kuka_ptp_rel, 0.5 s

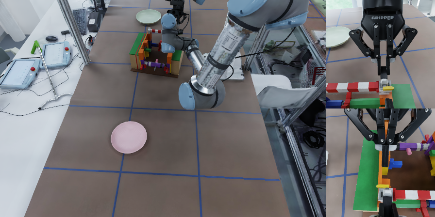R joints 32 -80 121 -56 115 -1, 342 -165 205, 8 51 -85, 98 -18 -1, 15. L joints -30 -132 -92 -138 -126 8, 352 -81 220, -12 -70 -70, -98 18 -1, 0. Camera 377 1112 1026, 3 -58 -82, -100 -4 0

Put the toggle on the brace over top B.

R: PTP_REL {A1 -0.04, A2 0.12, A3 0.00, A4 -0.06, A5 -0.01, A6 0.00}
R: GRIP(34.3)
L: PTP_REL {A1 -1.51, A2 2.01, A3 -1.19, A4 -1.33, A5 -0.53, A6 0.68}
